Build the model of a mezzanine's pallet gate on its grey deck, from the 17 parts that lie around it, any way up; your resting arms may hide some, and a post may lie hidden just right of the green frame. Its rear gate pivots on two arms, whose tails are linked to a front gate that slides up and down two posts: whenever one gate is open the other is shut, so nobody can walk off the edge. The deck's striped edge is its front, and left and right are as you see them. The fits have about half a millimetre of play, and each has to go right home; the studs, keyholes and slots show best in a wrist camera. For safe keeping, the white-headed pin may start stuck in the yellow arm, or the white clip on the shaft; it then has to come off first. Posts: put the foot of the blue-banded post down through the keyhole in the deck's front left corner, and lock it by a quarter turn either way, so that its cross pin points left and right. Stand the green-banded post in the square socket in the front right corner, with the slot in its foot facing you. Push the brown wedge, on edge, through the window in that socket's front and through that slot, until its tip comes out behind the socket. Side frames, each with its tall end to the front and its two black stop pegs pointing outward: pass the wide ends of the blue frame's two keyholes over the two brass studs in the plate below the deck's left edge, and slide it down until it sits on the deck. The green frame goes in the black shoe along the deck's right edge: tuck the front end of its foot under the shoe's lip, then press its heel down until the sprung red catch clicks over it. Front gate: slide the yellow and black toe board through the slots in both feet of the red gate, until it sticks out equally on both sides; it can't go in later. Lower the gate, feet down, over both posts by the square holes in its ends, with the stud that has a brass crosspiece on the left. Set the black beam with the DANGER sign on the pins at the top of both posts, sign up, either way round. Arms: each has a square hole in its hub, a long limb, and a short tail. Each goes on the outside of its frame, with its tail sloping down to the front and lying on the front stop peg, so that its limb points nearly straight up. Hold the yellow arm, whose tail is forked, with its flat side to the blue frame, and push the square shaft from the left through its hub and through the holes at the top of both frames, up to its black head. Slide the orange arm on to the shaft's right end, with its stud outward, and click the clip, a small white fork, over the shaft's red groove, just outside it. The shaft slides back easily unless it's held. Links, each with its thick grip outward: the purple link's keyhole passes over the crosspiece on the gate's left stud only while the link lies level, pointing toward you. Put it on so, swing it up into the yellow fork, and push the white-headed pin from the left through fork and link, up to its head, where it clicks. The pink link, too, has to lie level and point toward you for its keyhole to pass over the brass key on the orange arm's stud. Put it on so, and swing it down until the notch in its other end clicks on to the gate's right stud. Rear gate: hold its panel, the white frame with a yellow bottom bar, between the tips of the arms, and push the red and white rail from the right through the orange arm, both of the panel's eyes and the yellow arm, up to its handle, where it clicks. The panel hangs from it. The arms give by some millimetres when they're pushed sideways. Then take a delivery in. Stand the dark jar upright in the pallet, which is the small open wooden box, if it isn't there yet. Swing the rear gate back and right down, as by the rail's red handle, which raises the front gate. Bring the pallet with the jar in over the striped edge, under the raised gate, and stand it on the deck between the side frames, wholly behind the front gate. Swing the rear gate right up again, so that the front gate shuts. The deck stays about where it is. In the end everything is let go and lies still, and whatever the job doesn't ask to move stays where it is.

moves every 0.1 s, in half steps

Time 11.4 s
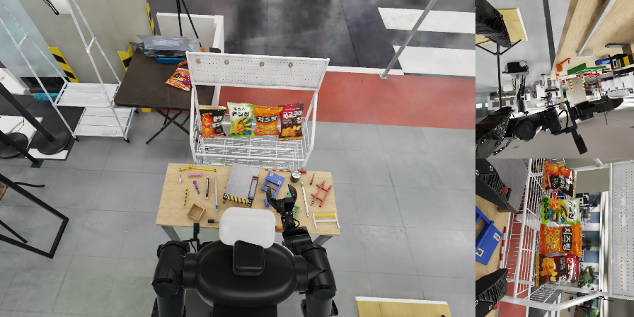C559 R562813407491518598599496510093e582787258 L509831328597515516517402489093e447783252

R489496486484502500460 L501500512512508508460
R475492473467502499460 L501502524525516513460
R466476467465502500460e522500514 L503498532532518515460
R466474469467502499460e518506535 L505498530530520516460e443502536
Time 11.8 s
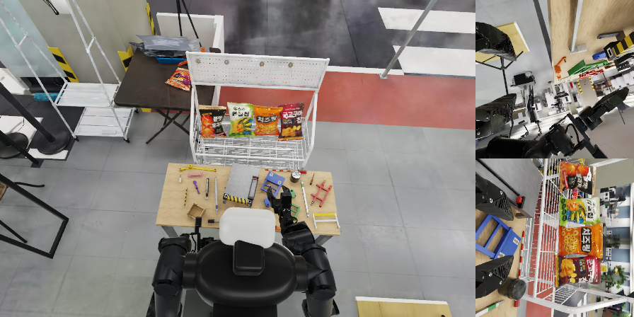C559 R559814400494541591600497508054e582787260 L510831332597522510524407471053e442784256

R465474471467500497472 L505500530530520516472e437500539
R465476473467502499483 L500500529530520516482
R470478476467502501492e443520581 L504500528528520514492
R472484478467502501500e427514593 L505500530530520516500
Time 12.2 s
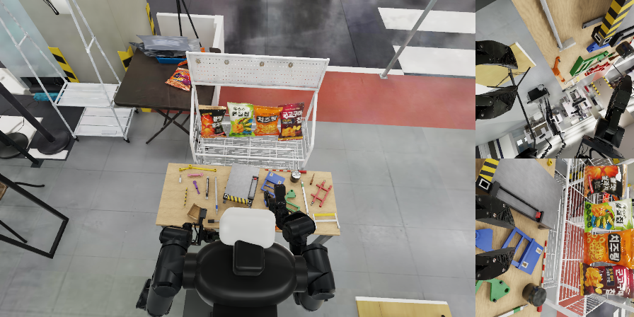C559 R552813392495564576600498508032e575790272 L510832338595531502528419449031e432784264

R475492479473510500500 L505500530530518516500
R480492492488508503500 L504498518518512508500
R502502500496506501500 L501498506507504503500e482496512
R504500501 Le487496505
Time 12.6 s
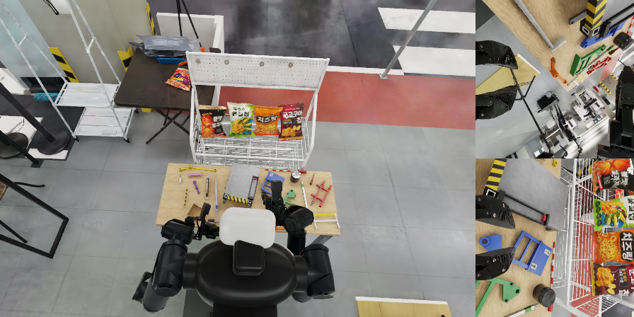C559 R549812391498570571600499504032e568791280 L511831342593536500529426439031e428783268

hold
hold
hold
R483518481494500499500 L502502508507506505500
R468534460487498499500 L502502516516510509500
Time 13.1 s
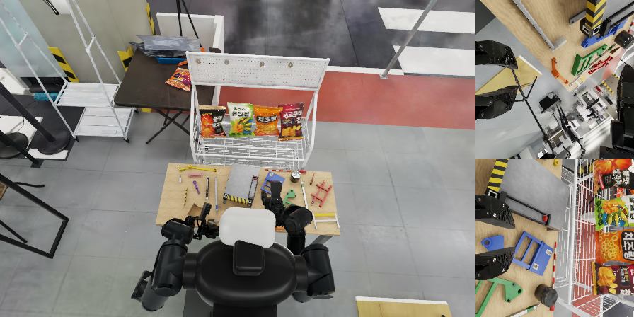C559 R547814388498572570600499503032e568791279 L511832342592538499528429435031e427783270

R464542451485498499500 L501500520518510508500
R465542453486498501500 L502500518519510510500
R460544450486498501500 L502500518521512510500
R464542451487498499500 L504496518521512510500
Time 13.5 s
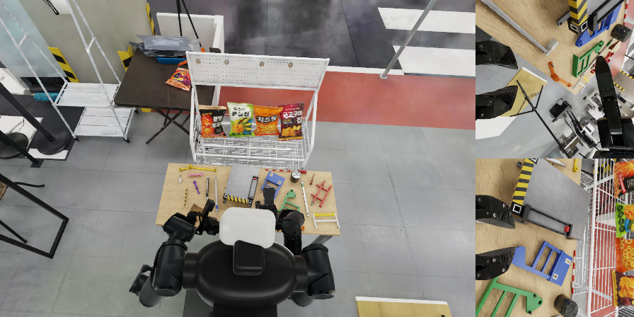C559 R540822379498578563600499504032e567791275 L511832346589545498528441424031e424782274

R462544449485498499500 L502498518519512510500
R459544448485498499500 L503498520521512510500
R462542451486498501500 L503500520519512510500
R468554468490498500500 L503500520519512510500
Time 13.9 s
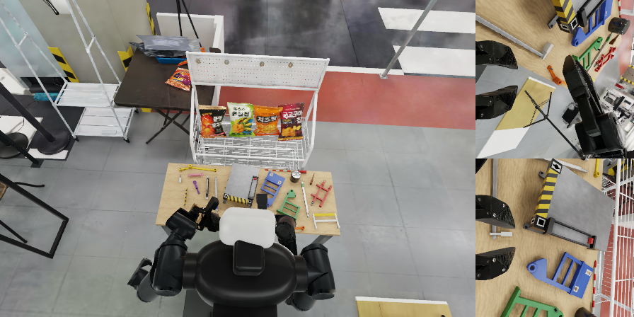C559 R533830371498583556600500504032e567791271 L511833350586551497525454415031e422782278

R479568488492500500500e552500503 L503498522523512509500
R486562491493498497500e558498511 L502498518520510508500
R495532495 L503500520521512512500
R496508499 L502500526526516515500
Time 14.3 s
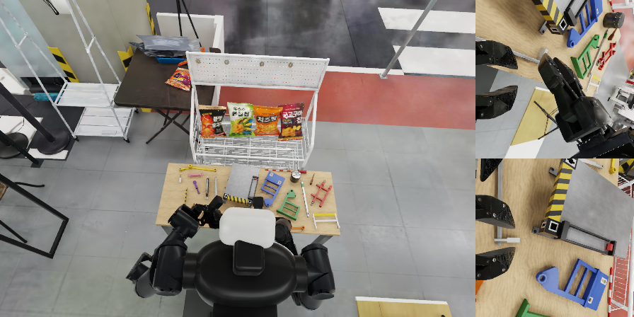C559 R531839369498585552600499505032e575790272 L511833354581558498520469407031e419781283

L505496530530518514500
Re538496516 L503498530530518514500
Re545496518 L504500528528516514500
L504502528528516514500
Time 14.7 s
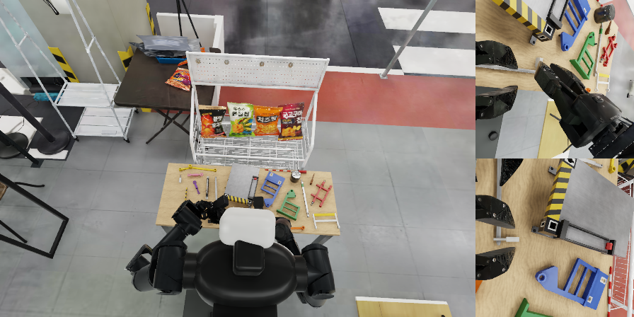C559 R531839369498585553600499504032e579790274 L512833359576565501512489401031e417779288

L510510518519512510500
L511518512510506506500
Re525496511 L510520506505502503500
Re527496512 L511514504504502501500
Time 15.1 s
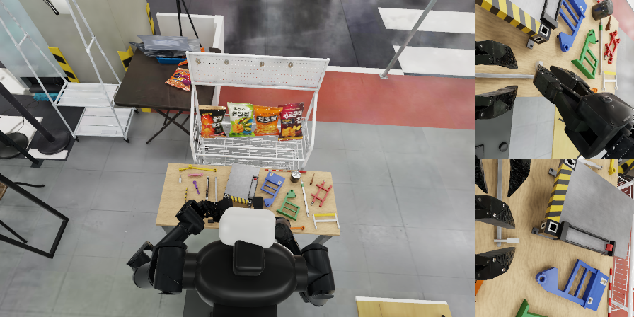C559 R531839369498585553600499504032e582790275 L513837362572569504506499400031e418779291

L509512504504502501500
L509512504
L509512504502502502500
L509512504504502501500
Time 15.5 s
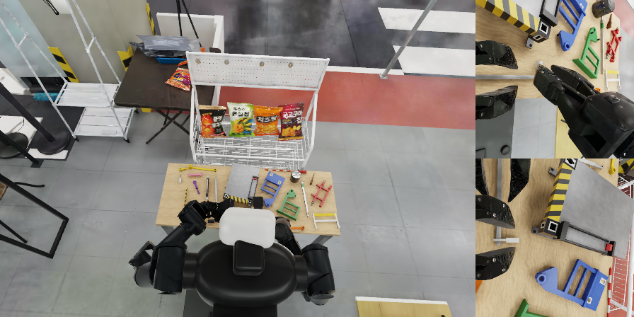C559 R531839369498585553600499505032e583789276 L515839362572570504505501400031e419779292

Re518496508 L505506505
Re518496508 L502504502
hold
hold
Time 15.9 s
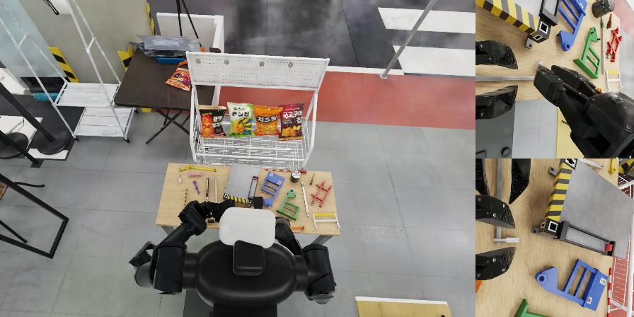C559 R531839369498585553600499505032e585789277 L515840363572570505505502400031e419780292

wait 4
R500514502500502502500 L510510500
R503524503 L516520500
R506526501500502500500 L518518498
R502522500 L512516499
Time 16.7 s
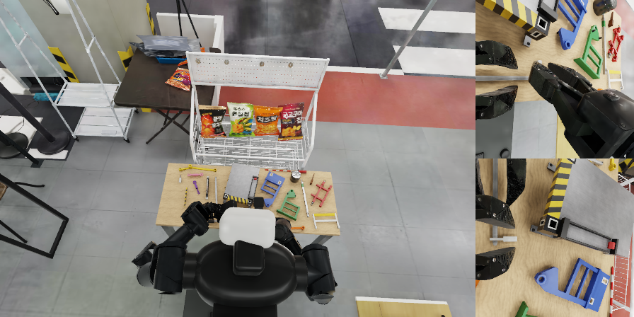C559 R531842371498584554600500503032e586789277 L518843363572570505505502400031e422781293

R500518500 L510514500
R500516500 L508514500
R502512502e514496509 L506508501
R500510502e515496511 L504508501
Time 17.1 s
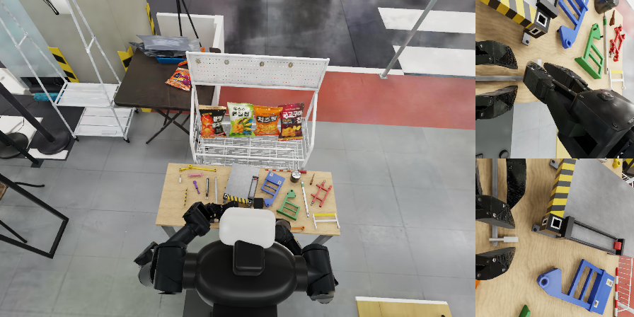C559 R531845371498585553600500503032e587788277 L520845363572570505505502400031e423781293

R501512506 L506510501
R499514504 L506512499
R501508504 L506508499
hold
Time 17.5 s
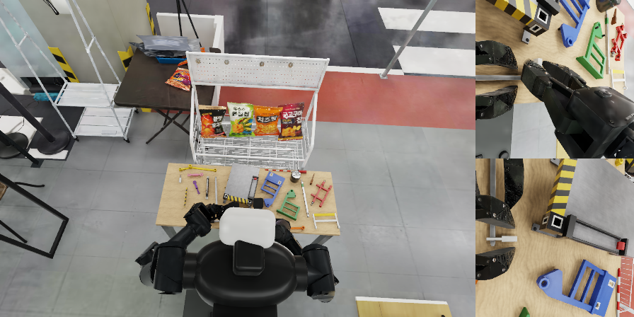C559 R531847371498585553600500503032e588788278 L521847363572570505505502400031e424782293

hold
hold
hold
R500500500500502500468
R500500500500502500468
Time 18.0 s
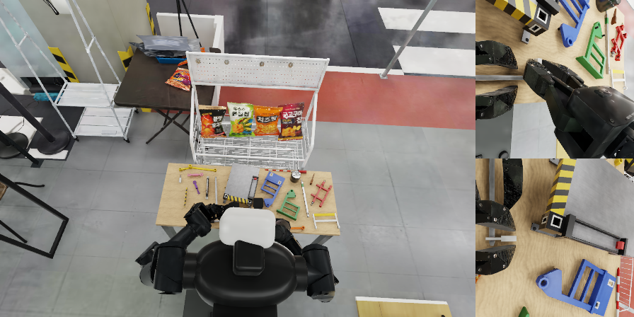C559 R532847372498585553600500503024e588788279 L521847363572570505505502400031e424782293

R500500498500500500477
R500500498500500500493
R500500498500500500493
R500502498500500500493
hold
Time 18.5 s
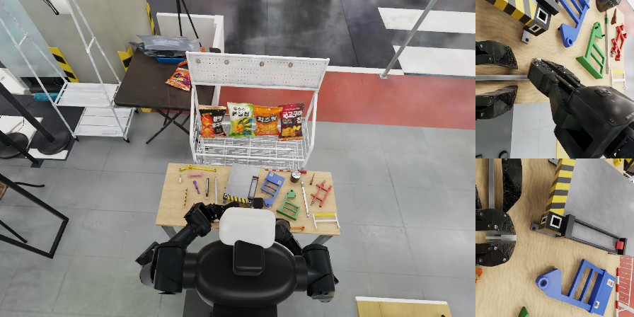C559 R531847372499584553600500503008e588788279 L521847363572570505505502400031e424782293

hold
hold
hold
L498500500500500500470
L500500500500500500470
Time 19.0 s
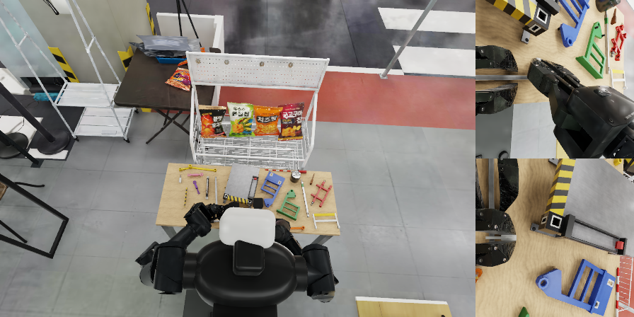C559 R531847372499584554600500503008e588788278 L521847363572570505505503400015e424782293

L498500500500500500479
L498500500500500500494
L498500500500500500493
L498500500500500500493
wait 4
R501500504
R500500508
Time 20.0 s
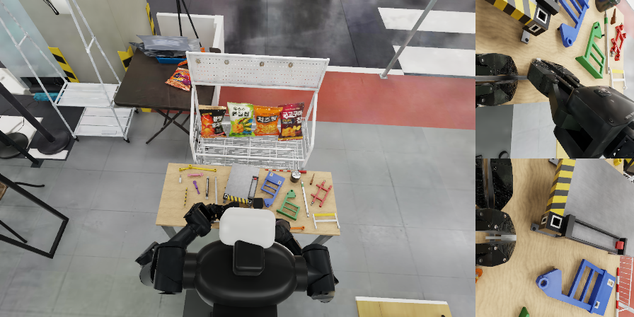C559 R531847372499584553600500503008e588788279 L521847363572569505504503400008e424782293

R500500510
R501500512
R501500514
R502500518e507498521
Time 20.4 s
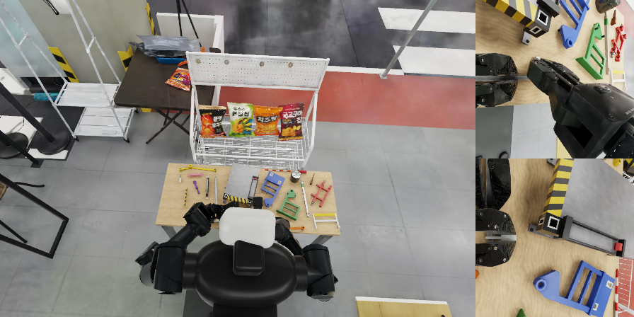C559 R531847373498585553600500503008e588788280 L521847363572570505505503400008e424782293

R503498520e510496524
R503498522
R504498516
R504498509
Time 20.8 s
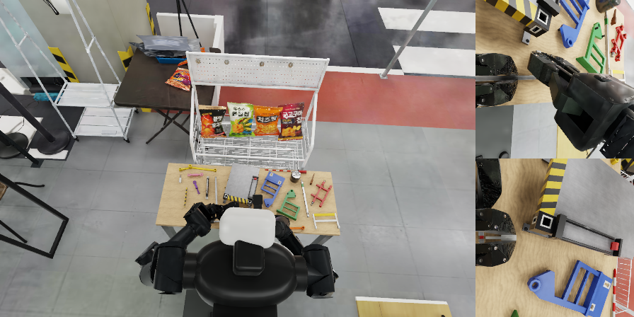C559 R531847375498585553600500503008e589788283 L521847363572570505505503400008e424782293

R501498506
R501498506
R501498506
R501498504
R501498504
R501498504
R501498504
R501498504
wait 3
R507474496500490500493 L502500500500500500523
R515452493500478500493 L500500500500500500523
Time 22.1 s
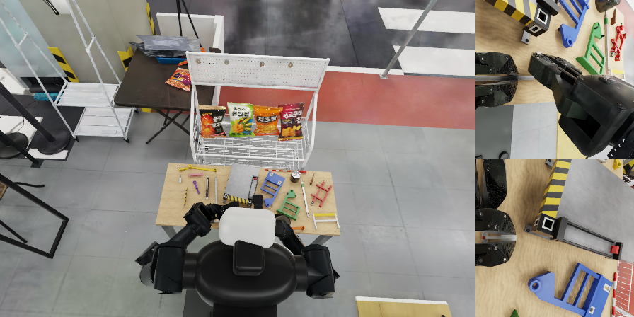C559 R531845374495585552600500509008e591787284 L521847363572569505504503400016e424782293

R521460501504470499493 L500500500500500500520
R515480505504464499493 L498500500500500500509
R515492501502462498493 L494492499
R513494503502462498493 L488484501
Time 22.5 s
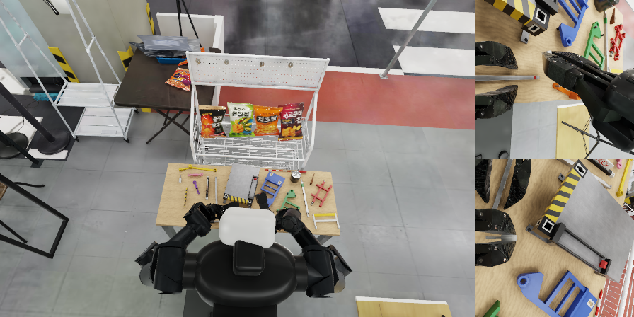C559 R534841374482585550594501534008e603781289 L521846363572569505504503400030e424781293

R513496501502462498493 L480472503
R513496501502462498493 L476466501
R511496502502462498493 L473458500
R511496502502462498493 L471454498
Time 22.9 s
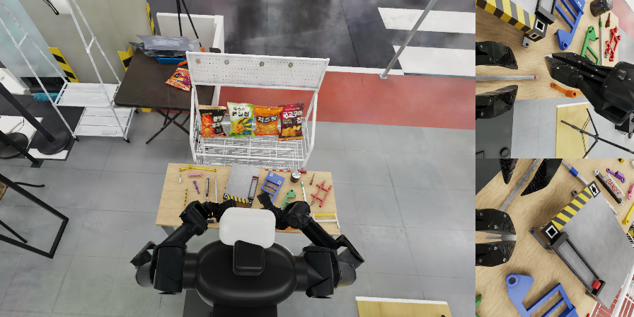C559 R535841374469585543581500558008e614773296 L516839362572569505504502400030e420780292

R512496497502462498493 L480472501
R512496497502462498493 L492492502
R510498498502462498493
R510498500502462498493
